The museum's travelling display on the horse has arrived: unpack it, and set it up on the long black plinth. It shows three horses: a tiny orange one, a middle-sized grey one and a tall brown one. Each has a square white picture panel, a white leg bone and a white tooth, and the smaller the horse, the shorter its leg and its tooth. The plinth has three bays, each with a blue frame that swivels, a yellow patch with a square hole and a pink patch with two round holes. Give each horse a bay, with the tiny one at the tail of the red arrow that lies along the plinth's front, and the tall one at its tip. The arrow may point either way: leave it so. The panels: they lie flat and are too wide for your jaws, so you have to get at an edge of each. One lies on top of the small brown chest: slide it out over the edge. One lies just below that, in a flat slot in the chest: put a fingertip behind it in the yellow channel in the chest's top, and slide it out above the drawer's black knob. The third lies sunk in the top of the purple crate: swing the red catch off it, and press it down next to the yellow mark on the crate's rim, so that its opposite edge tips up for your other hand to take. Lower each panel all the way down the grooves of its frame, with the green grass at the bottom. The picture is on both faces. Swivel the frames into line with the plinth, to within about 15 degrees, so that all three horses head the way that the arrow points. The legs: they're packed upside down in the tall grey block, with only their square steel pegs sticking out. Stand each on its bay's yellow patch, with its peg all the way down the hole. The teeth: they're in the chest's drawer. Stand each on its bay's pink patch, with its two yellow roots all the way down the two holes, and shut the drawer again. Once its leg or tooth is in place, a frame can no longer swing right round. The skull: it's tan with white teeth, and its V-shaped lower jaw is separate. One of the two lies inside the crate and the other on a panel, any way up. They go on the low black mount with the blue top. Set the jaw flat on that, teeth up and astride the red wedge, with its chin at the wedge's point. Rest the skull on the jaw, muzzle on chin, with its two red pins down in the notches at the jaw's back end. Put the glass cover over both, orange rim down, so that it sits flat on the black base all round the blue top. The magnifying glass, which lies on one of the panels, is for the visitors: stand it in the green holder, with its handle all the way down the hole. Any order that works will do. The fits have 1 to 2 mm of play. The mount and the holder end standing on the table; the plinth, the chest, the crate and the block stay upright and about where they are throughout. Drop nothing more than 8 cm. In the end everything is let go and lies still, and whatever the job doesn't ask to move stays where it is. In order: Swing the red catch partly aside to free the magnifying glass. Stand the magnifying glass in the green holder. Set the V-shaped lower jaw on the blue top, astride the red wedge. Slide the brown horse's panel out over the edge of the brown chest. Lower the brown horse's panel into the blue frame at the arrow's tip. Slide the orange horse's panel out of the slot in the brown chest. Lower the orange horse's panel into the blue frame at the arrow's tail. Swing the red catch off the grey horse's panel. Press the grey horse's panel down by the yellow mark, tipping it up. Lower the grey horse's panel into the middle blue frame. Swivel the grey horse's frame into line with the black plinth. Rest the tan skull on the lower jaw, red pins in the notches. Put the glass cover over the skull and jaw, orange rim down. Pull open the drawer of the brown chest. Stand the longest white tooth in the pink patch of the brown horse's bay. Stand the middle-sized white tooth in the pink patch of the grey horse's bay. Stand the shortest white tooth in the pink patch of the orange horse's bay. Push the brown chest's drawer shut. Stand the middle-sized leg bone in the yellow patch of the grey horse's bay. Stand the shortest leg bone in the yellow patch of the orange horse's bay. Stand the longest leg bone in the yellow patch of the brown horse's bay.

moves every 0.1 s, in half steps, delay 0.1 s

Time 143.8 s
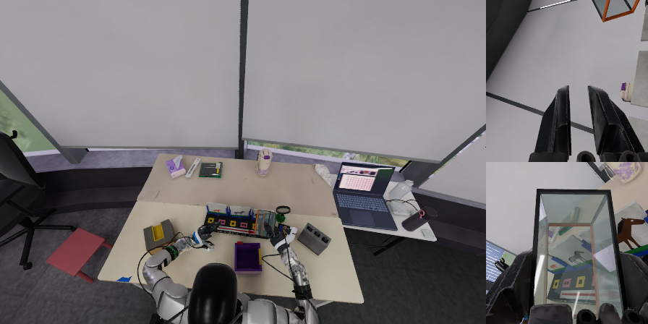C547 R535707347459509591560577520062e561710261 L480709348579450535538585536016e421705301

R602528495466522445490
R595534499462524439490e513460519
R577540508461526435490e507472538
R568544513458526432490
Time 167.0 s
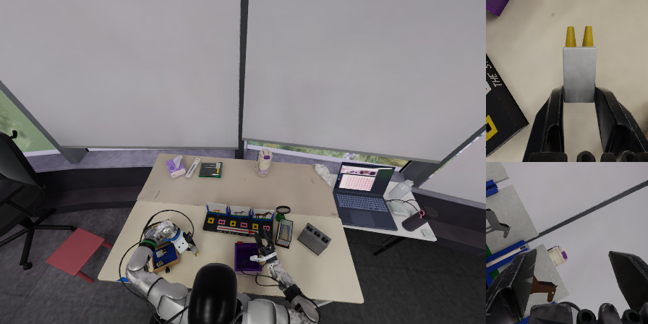C547 R525712341463469587545412488064e561709262 L448739329555582483432532434024e412691297

R440494481542462444491e500496534 L608468503478476442490
R441494483542462444494e497496537 L602462503475476440490
R442492485544462443495 L597454504471474438490
R446490486545462444500 L591448507468472439490
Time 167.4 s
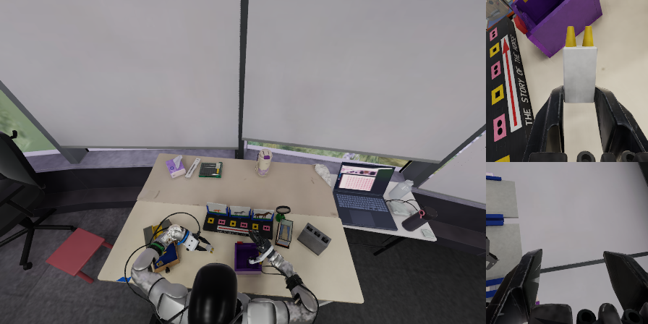C547 R513708339428466561515407466053e561707271 L469735328584552484459541419024e414697298

R448494484544464445500 L580442511464472440490
R449498486541464446500 L575440511460472439490
R459500489532472456500 L565438513454472440490
R471502491523478464500 L556438514451472440490
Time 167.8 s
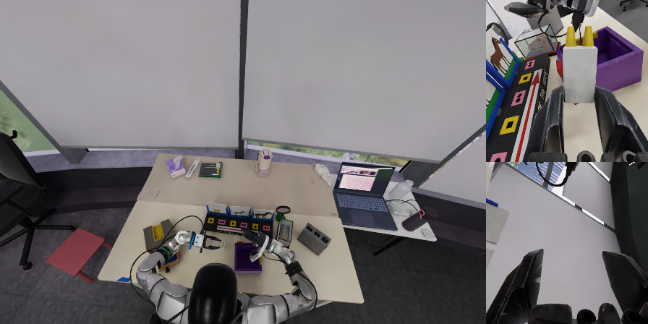C547 R503704337408479533497420441052e561703279 L483726329598516492488530405024e417704297

R487506494510488482500 L547440516446474441490
R494506498504496493500 L538442517443476441490
R500504500 L530446517440478441490
L524450515437480441490
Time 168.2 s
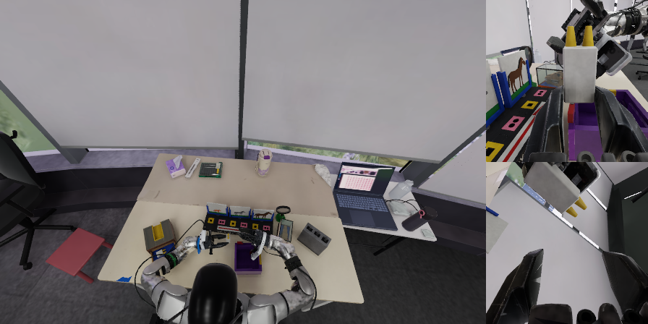C547 R500705336404488525492425434052e560701282 L491718332598482510509496401024e420710295

L518456513431486442490
L513458509431490442490
L510462503431496442490
L507462498431498442490
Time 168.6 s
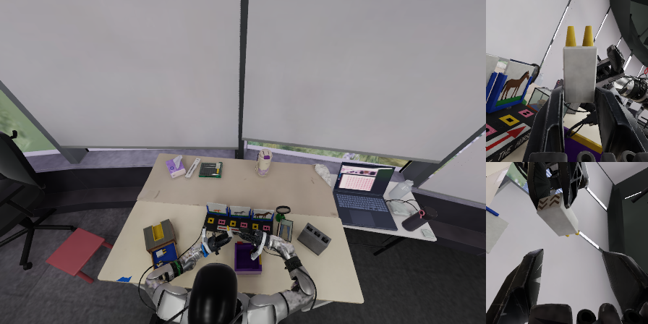C547 R500705336404488526492425434052e560701282 L494712335585460533511452413024e422716291

L505468494445502451490
L505470491460504461490e513526469
L505478491480504478490e510518479
L504482493493504489490
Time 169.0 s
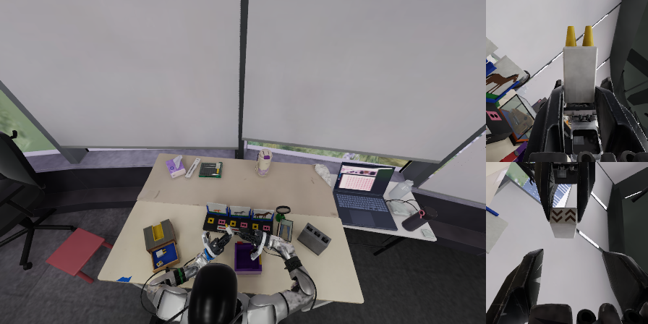C547 R500705336404488526492425434052e560701282 L494708335573452549496425434024e424721286

L504486493501504496490
L504490493
L504488493
L504488493
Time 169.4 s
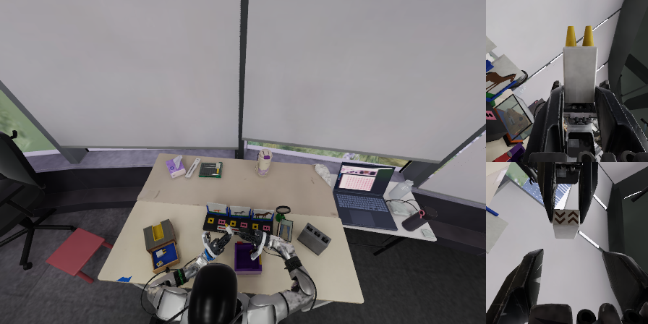C547 R500705336404488526492425435052e560701282 L494708335573452550494424435024e425721285

L504490493
L503494497
L503496497
hold
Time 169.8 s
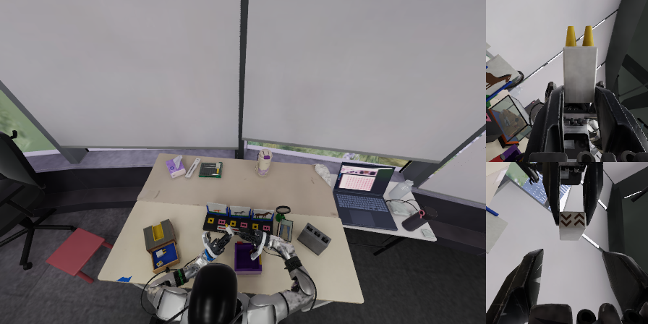C547 R500705336404488526492425435052e560701282 L494706334572451549492424435024e425721285

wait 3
R476498506500502500491
R451494511500504500491
R441490513500502500495
R445488516
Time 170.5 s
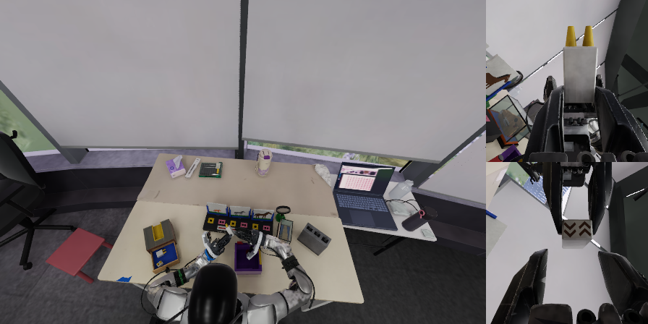C547 R495705337405488527492424435044e559703284 L495706334572451548492425435024e425721285

R467494511
R486498504
R499500502501500498460
R500498500500500500460
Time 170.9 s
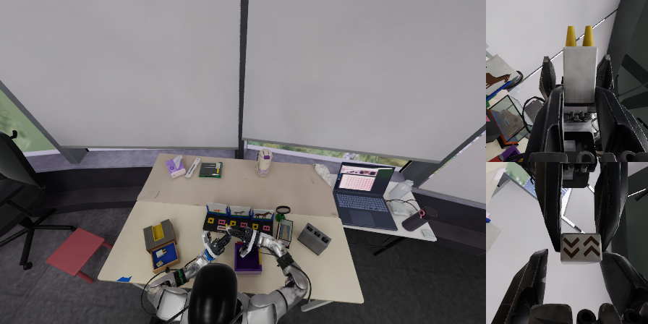C547 R489704339405488527491424435036e556705287 L495706334572451548492425435024e425721285

R500498500500500500471
R500498500501500498476
R500498500501500498476
R500500500500500500476
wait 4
L500500500500500500516
L500500500500500500516
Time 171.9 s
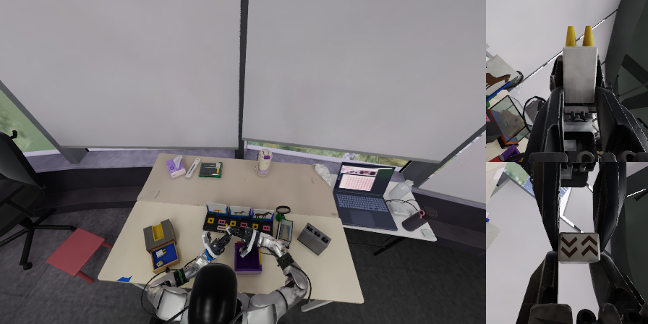C547 R489704338405488527491425435025e557705287 L495706334572451548492425435025e425721285

L500502500500500500512
hold
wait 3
L481514489
L463526476
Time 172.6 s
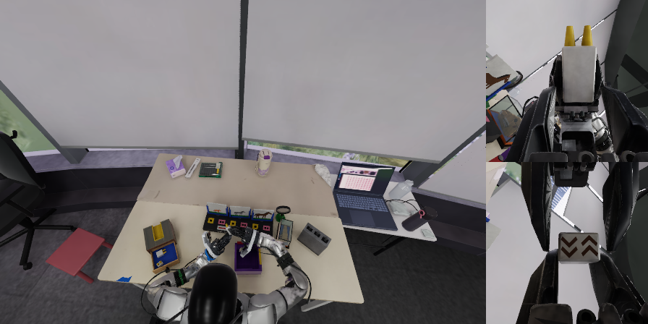C547 R489704339405488527491424435025e557705287 L495706334572450548492425435039e425721285

L451534468
L451528468
R517502499493506505490 L467516483
R537506497487510512490 L484506494e498504477
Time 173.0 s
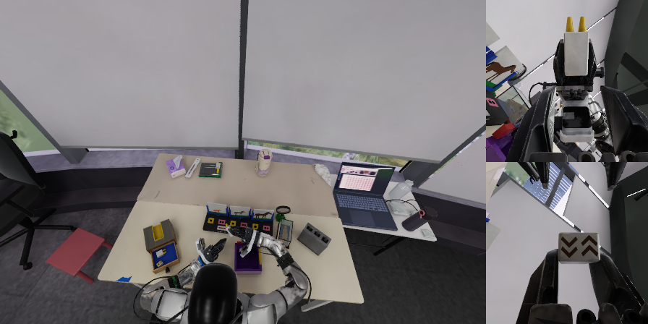C547 R489704338405488527491424435025e557705287 L488712329573451548492425435039e420720279

R566504493476518525490 L493502502e504508483
R586500492471524534490 L497502500
R594498491463530540490
R592492494464532543490 L497504500
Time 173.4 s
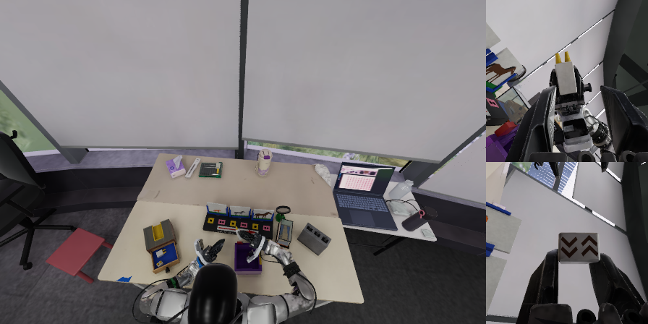C547 R502708337411482542495413451025e561705277 L486712328572450548491425434039e420721277

R586492495461534546490 L498504499
R582492493460536547490
R573490494457538550490
R568490497454540550490
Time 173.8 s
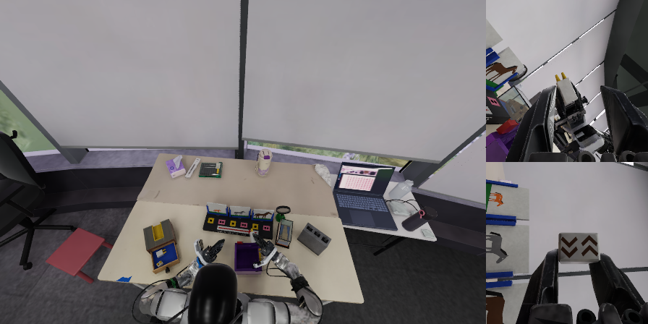C547 R517710335429475566511404476025e564702266 L486712328572450548492425435039e420721276

R557492501453540552490 Le505506488
R551496502450542552490 Le506508487
R540500505449542554490e499486457
R533504507446542554490e496494465
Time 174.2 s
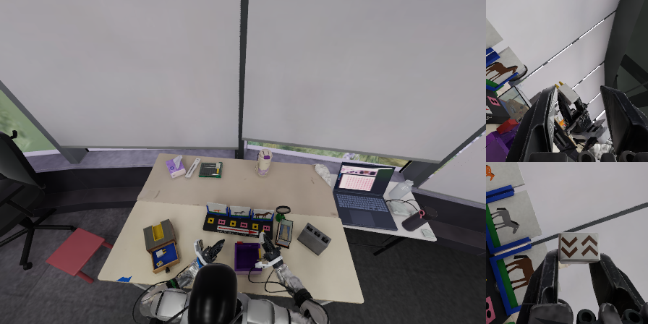C547 R528710334456482588538407499025e565698257 L486712328572450548492425435039e421722275

R525506511446542554490
R518514513445542553490
R514526517443542554490
R511536518441542554490
